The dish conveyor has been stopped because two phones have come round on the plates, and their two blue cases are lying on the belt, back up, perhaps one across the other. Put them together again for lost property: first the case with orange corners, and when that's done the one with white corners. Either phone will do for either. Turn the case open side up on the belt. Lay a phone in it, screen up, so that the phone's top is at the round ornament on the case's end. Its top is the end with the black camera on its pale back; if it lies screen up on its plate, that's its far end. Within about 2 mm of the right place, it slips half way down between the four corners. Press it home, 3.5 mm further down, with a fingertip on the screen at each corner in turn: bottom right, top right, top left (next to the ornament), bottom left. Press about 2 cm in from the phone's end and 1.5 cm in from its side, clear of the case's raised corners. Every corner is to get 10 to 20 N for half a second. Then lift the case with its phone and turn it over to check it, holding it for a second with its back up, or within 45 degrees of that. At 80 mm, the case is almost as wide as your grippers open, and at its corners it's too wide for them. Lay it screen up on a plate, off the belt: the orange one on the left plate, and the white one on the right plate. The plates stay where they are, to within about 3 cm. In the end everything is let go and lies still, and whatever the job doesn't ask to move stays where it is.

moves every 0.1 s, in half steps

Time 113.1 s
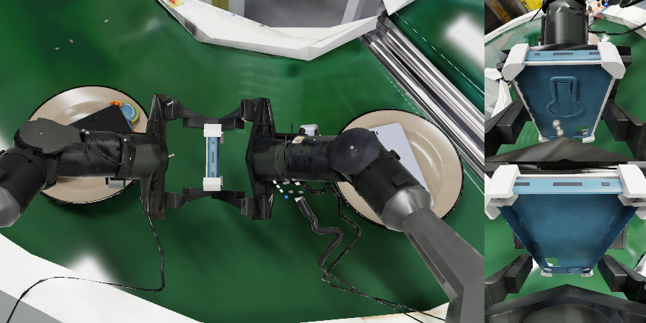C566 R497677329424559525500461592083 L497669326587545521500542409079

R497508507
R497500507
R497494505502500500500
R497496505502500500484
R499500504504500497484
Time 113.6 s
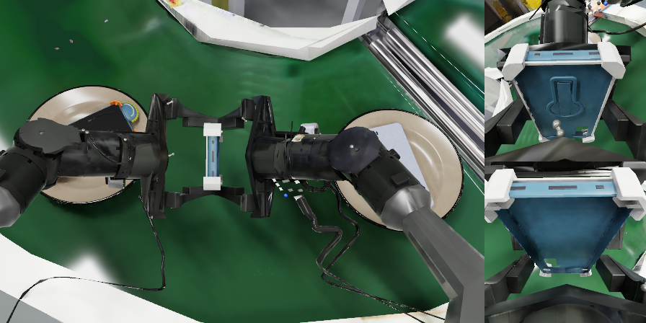C566 R497676330424559526501461592079 L497669326587545521500542409079

R498500502502500498489
R498500502502500498489
R498500500502498498489
hold
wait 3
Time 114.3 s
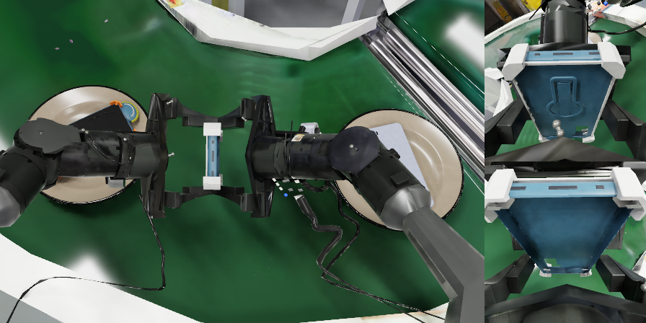C566 R497676330424559526501461592079 L497669326587545521500543409079

hold
hold
hold
L500500498500500500514
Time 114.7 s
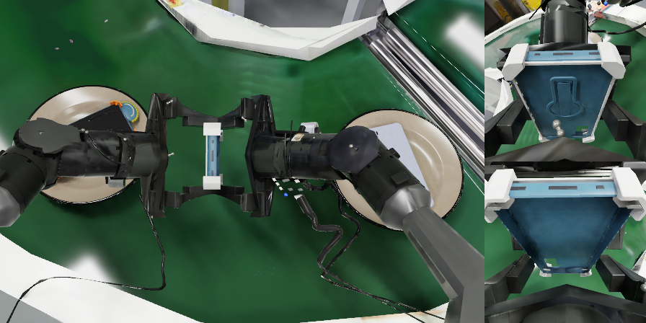C566 R497676330424560526500461592079 L497669326587545521500543410080

L500500500500500500505
hold
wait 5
L494498499
L488496498
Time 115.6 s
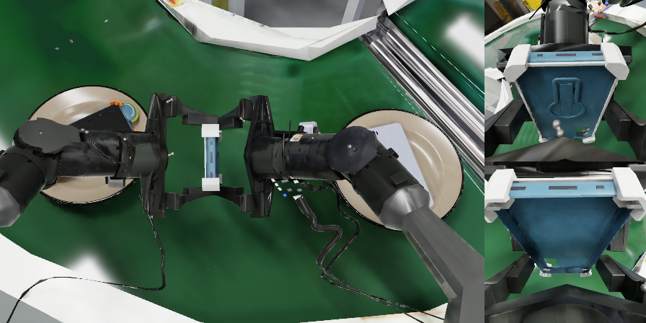C566 R496676330424560526499460592079 L497669326587545521500542409083

L471496496
L455496496502500502500
R500504502501500496490 L435500497507504509500
R500510502505496491490 L423506497512508514500
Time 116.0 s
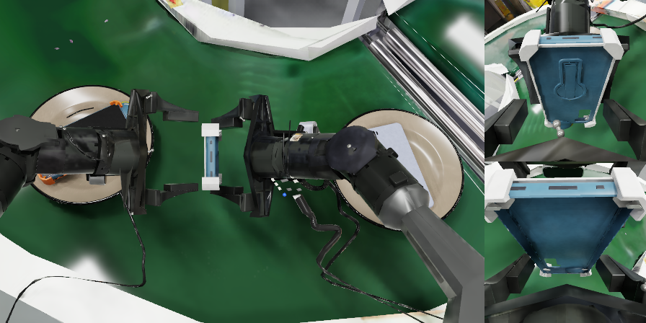C566 R496677330424560526499460591079 L489668327586546523500544410083

R501516504511492478490 L434512493518516526500
R499520506516486469490 L447512496523520533500
R497522508519484463490 L457508496528522536500
R497526510522484458490 L457508498528522538500
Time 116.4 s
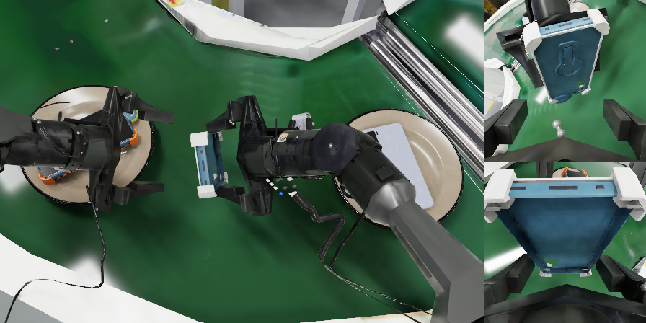C566 R496681331433570524484454588079 L479670328579558521483553417083

R500528512522484456490 L456508500530522538500
R502526514524482456490 L454508503530522538500
R503524518526482456490 L454508503530522540500
R503522520528482458490 L452508505530520540500
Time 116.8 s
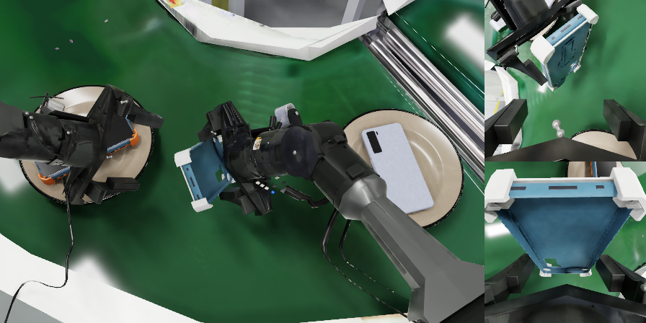C566 R495687331448582524462453580079 L473670328569569521462560429083

R503520522528484458490 L451508507532520540500
R503518524530484457490 L451508509532520540500
R504516526532482457490 L451508511532520542500
R504514526532482457490 L449508513534518542500
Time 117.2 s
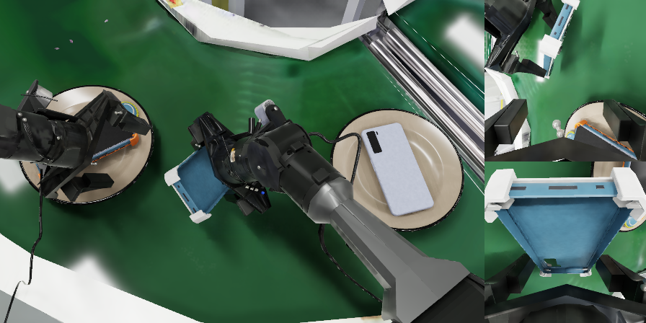C566 R495692331462589527446456571079 L466671328559577524444560442083

R504512528532480457490 L447508514535518543500
R504510530534480457490 L450506517537520543500
R505508532534480457490 L449506522539520543500
R505508532536478456490 L449506524539520543500
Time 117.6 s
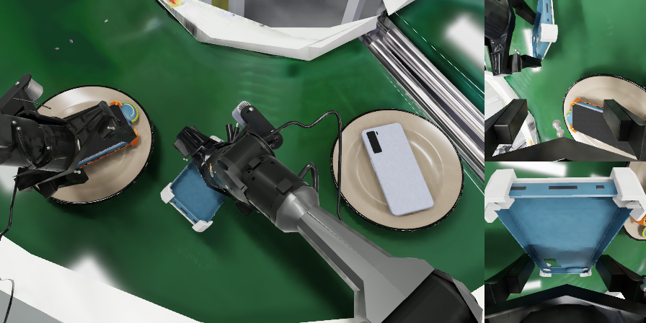C566 R495698333482593533427465558079 L458672328544584531425554461083

R505506532536478456490 L447508524539520545500
R505504534536476454490 L447510524539520545500
R505500534536476454490 L445508524539520545500
R507498533538476454490 L445506526541520547500
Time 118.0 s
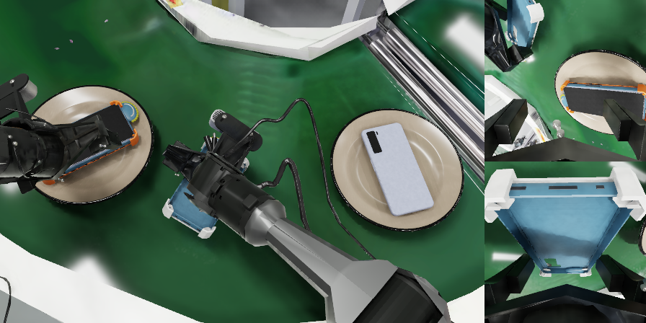C566 R495704334498591542414477545079 L451673328532586540412543479083

R507506535538476454490 L443504528541520547500
R505510536538476454490 L446502530541520547500
R507500531531482465490 L458498528533514536500
R506498529528484472490 L462496530533514534500
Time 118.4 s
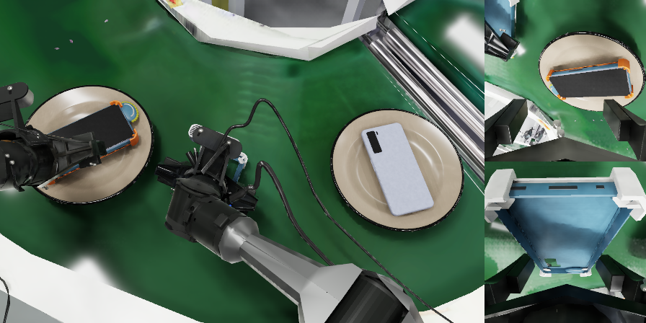C566 R495711336510585551406490534079 L445674328522585549405529492083

R508494529525486474490 L462496530533514534500
R508494527525486476490 L462494530533514534500
R508488525521488481490 L470494531526510527500
R505476523520490485490 L470492531526510527500
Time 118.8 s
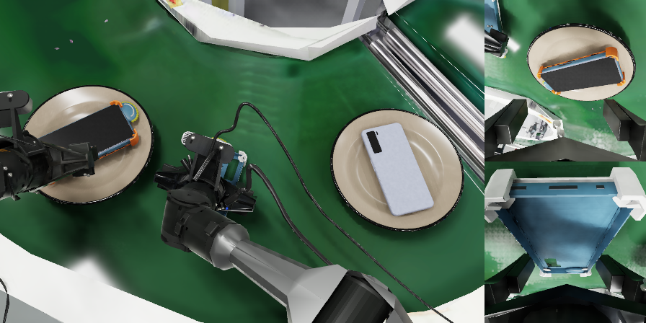C566 R495714337514582555405496530079 L442674329517582554402520500083

R507474521516490488490 L470490531526510527500
R507474521517492490490 L466490531528512528500
R505474520517492490490 L466488531530512528500
R505474520517492490490 L470488531526508525500
